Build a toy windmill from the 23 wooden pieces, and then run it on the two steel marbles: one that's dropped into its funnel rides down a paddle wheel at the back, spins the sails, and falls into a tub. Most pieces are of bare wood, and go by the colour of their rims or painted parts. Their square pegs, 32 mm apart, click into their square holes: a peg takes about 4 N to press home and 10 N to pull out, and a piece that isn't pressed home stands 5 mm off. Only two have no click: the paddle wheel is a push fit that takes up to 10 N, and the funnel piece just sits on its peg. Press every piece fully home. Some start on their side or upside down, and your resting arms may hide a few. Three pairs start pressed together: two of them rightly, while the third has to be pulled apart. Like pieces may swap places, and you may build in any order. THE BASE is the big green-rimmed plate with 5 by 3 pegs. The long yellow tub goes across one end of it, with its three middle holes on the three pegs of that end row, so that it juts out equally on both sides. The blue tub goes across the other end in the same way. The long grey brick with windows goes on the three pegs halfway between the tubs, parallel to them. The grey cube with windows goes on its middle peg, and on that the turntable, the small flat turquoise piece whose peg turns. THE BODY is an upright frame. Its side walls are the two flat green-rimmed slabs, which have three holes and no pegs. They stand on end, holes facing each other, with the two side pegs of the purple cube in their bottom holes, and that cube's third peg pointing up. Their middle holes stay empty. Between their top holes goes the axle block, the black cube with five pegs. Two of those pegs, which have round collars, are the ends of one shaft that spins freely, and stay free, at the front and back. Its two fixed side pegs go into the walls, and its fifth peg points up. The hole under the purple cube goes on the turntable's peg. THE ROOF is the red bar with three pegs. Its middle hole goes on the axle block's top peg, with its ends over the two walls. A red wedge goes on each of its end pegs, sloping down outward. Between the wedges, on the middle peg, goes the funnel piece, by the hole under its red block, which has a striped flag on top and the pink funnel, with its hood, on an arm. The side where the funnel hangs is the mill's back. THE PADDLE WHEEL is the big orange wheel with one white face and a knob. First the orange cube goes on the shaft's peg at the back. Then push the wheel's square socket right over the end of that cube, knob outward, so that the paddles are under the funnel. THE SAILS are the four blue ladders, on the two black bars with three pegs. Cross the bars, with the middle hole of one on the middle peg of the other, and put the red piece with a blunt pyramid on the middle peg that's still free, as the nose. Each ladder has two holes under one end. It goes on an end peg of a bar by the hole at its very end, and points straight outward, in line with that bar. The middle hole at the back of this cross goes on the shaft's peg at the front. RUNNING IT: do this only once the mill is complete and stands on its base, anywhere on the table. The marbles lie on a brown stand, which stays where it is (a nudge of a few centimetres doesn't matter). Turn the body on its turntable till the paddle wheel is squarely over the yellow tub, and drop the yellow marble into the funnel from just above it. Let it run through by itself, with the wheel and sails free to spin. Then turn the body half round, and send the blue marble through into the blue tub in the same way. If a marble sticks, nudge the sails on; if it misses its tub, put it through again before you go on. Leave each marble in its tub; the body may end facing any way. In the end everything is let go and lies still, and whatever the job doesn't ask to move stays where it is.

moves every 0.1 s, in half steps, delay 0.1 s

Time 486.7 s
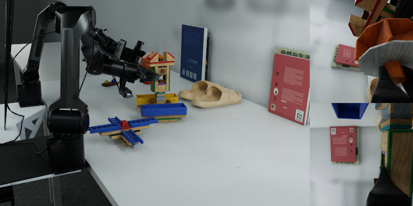C518 R503576565590527533466499594031 L496570588580518442471595490024

L498500490
L498500490
L498500490
L497500492
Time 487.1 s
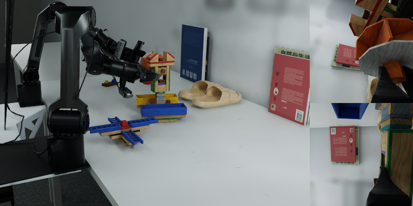C518 R503576565590527533466499594031 L496570588580518442471595490024

L497500492
L498500495
L497500496
hold
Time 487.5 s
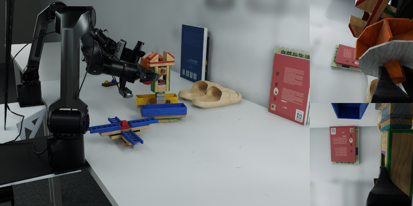C518 R503576565590527533466499594031 L496570587580517442471595489024

hold
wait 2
L501498498
L501498494501500498490
L502498492
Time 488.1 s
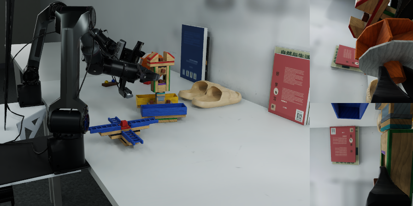C518 R503576565590527533466499594031 L496570587579517442472595489024

L504498493
L503498495
hold
hold
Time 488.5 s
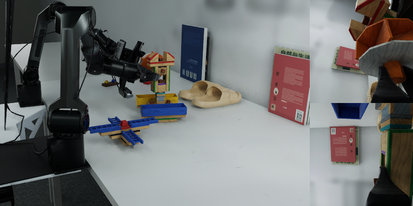C518 R503576565590527533466499594031 L496570585579516441472595489024

hold
hold
hold
hold
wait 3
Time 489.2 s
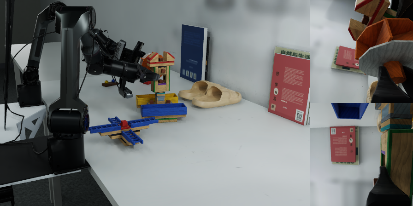C518 R503576565590527533466499594031 L496570585579517442472595489024

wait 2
L498498504
L498498508501500503490
L500498504
L501498503
L502498501
L500496500
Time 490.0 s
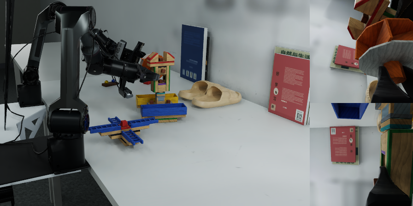C518 R503576565590527533466499594031 L496571586580518442471595489024

L500496500
L501494498
L501494498
L501494498
L500494500
L498496499
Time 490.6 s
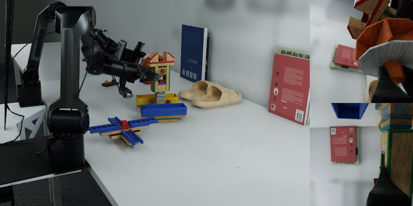C518 R503576565590527533466499594031 L496570586580518442470595489024

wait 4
L501498498
L503496495
L503496495
L503498495
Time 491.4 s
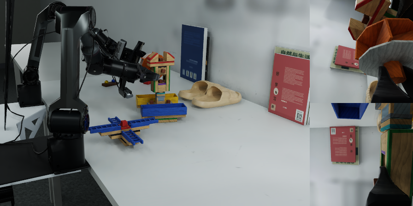C518 R503576565590527533466499594031 L496570585579518442471595489024

L503500495
L503500495
L503500495
L502500496
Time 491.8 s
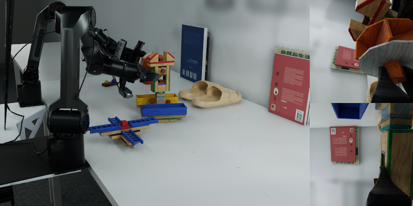C518 R503576565590527533466499594031 L496570585579518442471595490024

L502500496
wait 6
L501502498
L502502496
L503500495
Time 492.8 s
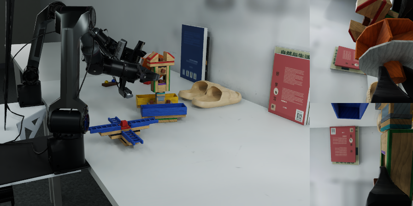C518 R503576565590527533466499594031 L497570584579518442471595489024

L503502495
L502502496
hold
hold
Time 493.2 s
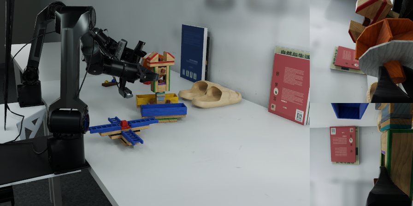C518 R503576565590527533466499594031 L497570584579518442471595489024

hold
R486502520501490503490 L495498482496508500490
R472506538500482504490 L491494464492514503490
R454508558497470505490 L485488444490520502490
R434512579496460509490 L480482423489526499490
R428514583497456510490 L476480421491528496490
R430514579497458510490 L476480426492528494490
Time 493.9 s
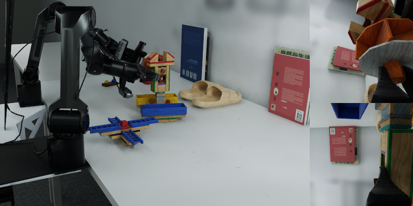C518 R503576566590527534465499594031 L497570583579518441468594487024

R430514579497460510490 L475480428492526494490
R434514575497462510490 L477482433492524494490
R439512570498464508490 L478486436490522493490
R439512570498464508490 L476484435492522494490
R439512570497464510490 L477482433492520494490
R439512570497464510490 L475482432493520496490
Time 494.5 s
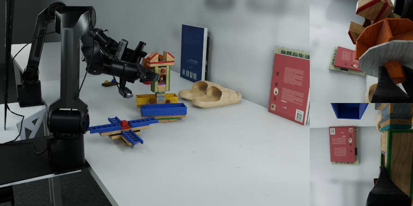C518 R503576566590527534465499594031 L497570583579518441469594487024

R438512572496464507490 L475480432495522497490
R438512572496464507490 L477478433496524498490
R439512570497464510490 L479478434496526498490
R438512572498464508490 L481480435496528498490
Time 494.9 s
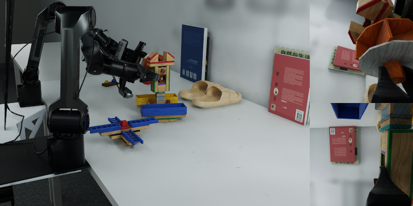C518 R503576566590527534465499594031 L497570583579518442469594487024

R438512572496464507490 L480482437496528496490
R438512572496464509490 L480484437492528494490
R438512572496462509490 L480486437490526493490
R438512572496462507490 L478484436492524494490
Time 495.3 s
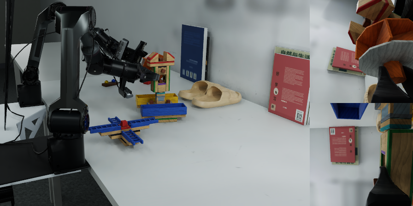C518 R503576566590527534466498594031 L498570583578519440468594488024

R438512572496464507490 L476482435494520495490
R449510558496470507490 L485490459496512496490
R459508547497476505490 L491496478498506499490
R465506539498480504490 L495500491500502500490
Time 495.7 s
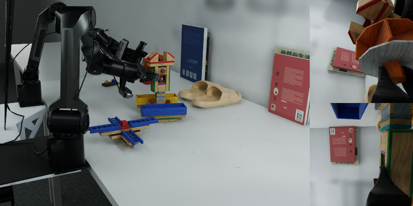C518 R503576566590527534466498594031 L498570583578518440468594487024

R471506532498484504490 L499502502499498502490
R471506532498484504490
R479504525499488502490 L497502501
R484502519499490502490 L497502501
R487502513499494502490 L496502503
R490502511 L496502503
R495500506500498500490 L496502503
R497500501 L496502504
R501498498500502500490 L496502504
R502498496 L495502506
R502498496 L496502504
L496502504
L496502504
L497502505
L496502503
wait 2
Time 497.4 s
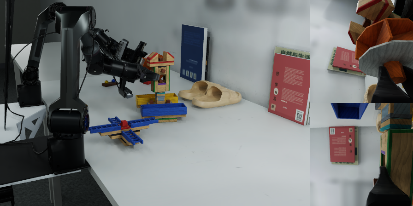C518 R503576566590527534465499594031 L497570583578518440468594487024

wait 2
R501500498502502501514
R501500498502502501507
R501500498502502501505
R504490496
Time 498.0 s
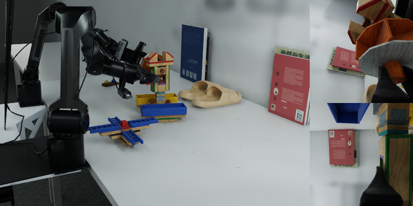C518 R502578566589530534465498594038 L497570583578518440468594486024

R506486496501502494500
R506486496501502494500
R504486497501502494500
R503488499
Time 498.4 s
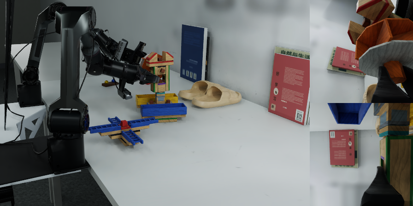C518 R502577566590529533466499594038 L497570583578518440468594486024

R502490501
R484490497
R469488491
R449486473498498504500
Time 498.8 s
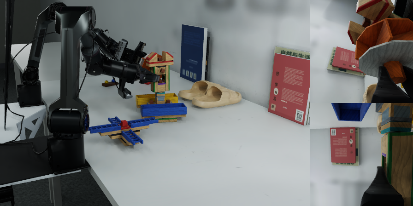C518 R500576565590527534465500594038 L497570583578518440468594486024

R441486453496500509500
R451498431490502520500
R465510418487502527500
R475518419485500530500
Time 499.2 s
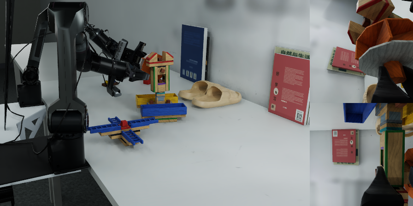C518 R492574556588534533465500594038 L497570583578518440468594487024

R479522421484498532510
R480522419483498534510
R483520422483500534506
R482518420484498537500
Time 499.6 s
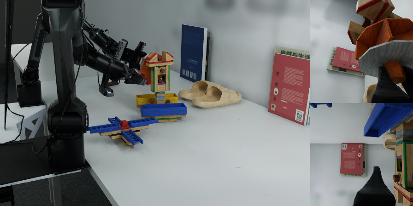C518 R490576543581550529465503594047 L497570583578518440468594487024

R478518418486496538500
R477516429488496534500
R474526431487494536500
R469532431489492537500
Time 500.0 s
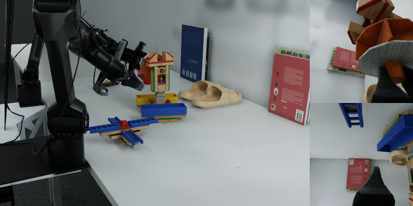C518 R487578530571566524465504594048 L497570583578518440468594487024

R470534438489490535500
R470542443490492533500
R471546446492492530500
R473548451495492529500
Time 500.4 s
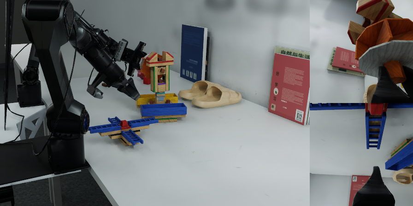C518 R484583519560578520463505593048 L497570583578518440468594487024

R477538464497494523500
R484536479500494518500
R489532490504496515500
R492530494505496513500
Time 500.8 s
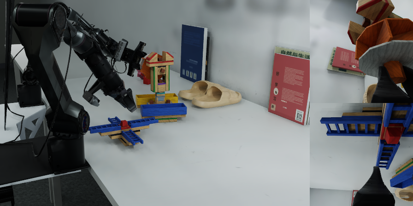C518 R482591511550585517460505592048 L497570583578518440468594487024

R494524499505496512500
R495520502505498509500
R494514504506498505500
R496514507506498505500
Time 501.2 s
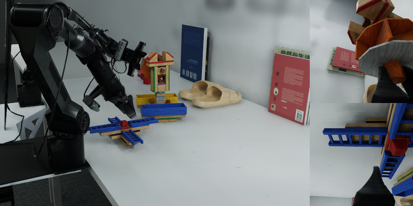C518 R481594509546587517459504591048 L497570583578518440468594487024

R500516509504498504500
R503516513505498503500
R503516513
R501510512
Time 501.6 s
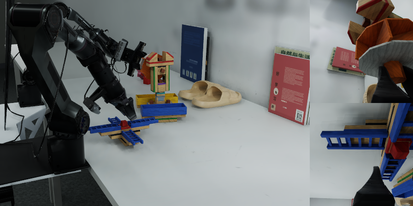C518 R482596510545587519459502591048 L497570583578518440468594487024

R502506510
R500504509
R500504509
R501504507
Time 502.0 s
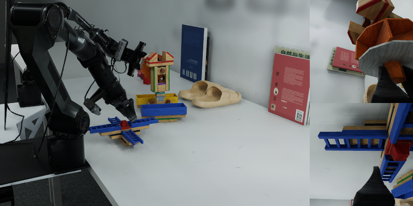C518 R482596510545587519459502591048 L497570583578518440468594487024

R498504508
R499502506
hold
hold
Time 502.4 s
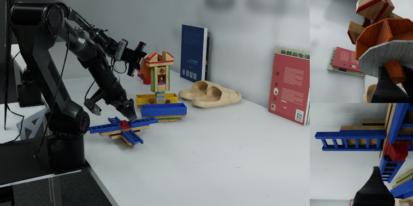C518 R482597511545587520458500591048 L497570583578518440468594487024

hold
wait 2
R507516504
R514530507
R518534509499500502500
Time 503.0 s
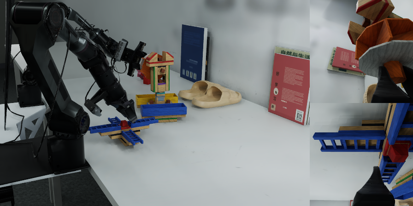C518 R482599511545587520459501591048 L497570583578518440468594487024

R517530511
R513524509
R512518508
R509514504
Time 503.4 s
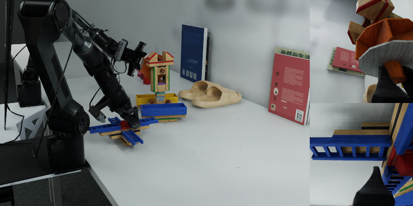C518 R485604512544588519458501591048 L497570583578518440468594487024

R509514504
R509514504
R507512504
R505508503
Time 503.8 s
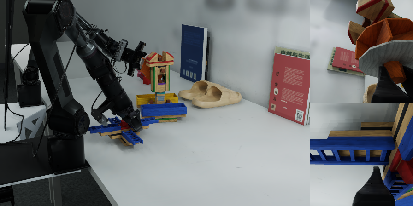C518 R486607513544588519458501591048 L497570583578518440468594487024

R505508503
R504504502
hold
R501500498500500500460
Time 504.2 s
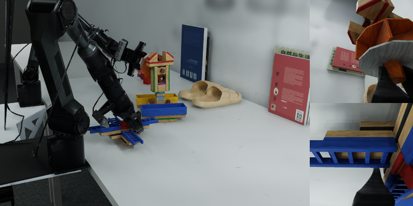C518 R487607513544588519458501591048 L497570583578518440468594487024

R501500498500500500460
R500500500500500500467
R500500500500500500470
R500500500500500500470
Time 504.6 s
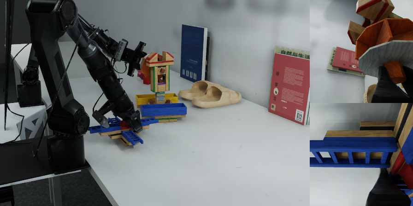C518 R487608513544588519459501591031 L497570583578518440468594487024

R500500500500500500470
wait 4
R500488500
R500474500
R500460500512504499490
R500448504523510498490
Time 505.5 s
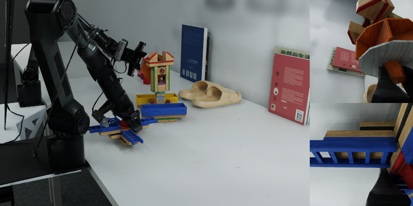C518 R486606513543588520458500591031 L497570583578518440468594487024

R501440507535516497490
R499440506541518498490
R510442512544518497490
R522444522545518495490
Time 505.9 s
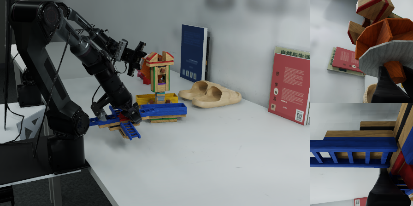C518 R487597513547583531467484593031 L497570583578518440468594487024

R540442537548518493490
R549438544550518489490
R558436549552518490490
R564434552552514490490
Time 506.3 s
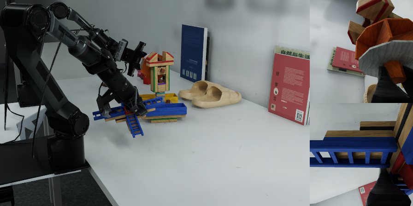C518 R494590517554572544476463590031 L497570583578518440468594487024

R564436556553510493490
R566436561554506495490
R562440560555502501490
R556444559555498505490
